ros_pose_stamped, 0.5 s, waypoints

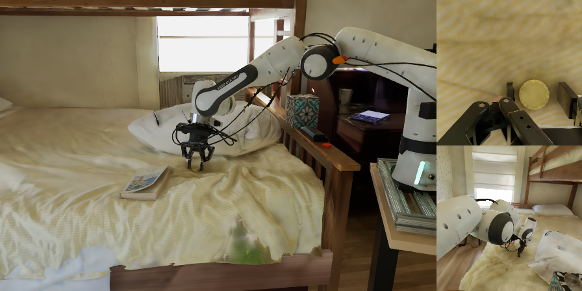R 775 -74 60, 6 17 -98, 100 -4 5, 50. Camera 313 1199 590, 26 -91 -31, -96 -28 1
pose: {position: {x: 0.7754, y: -0.0742, z: 0.0598}, orientation: {x: -0.718, y: -0.691, z: -0.081, w: 0.041}}
gripper: {position: 0.0502}

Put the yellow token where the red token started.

pose: {position: {x: 0.7755, y: -0.0735, z: 0.0614}, orientation: {x: -0.715, y: -0.693, z: -0.083, w: 0.040}}
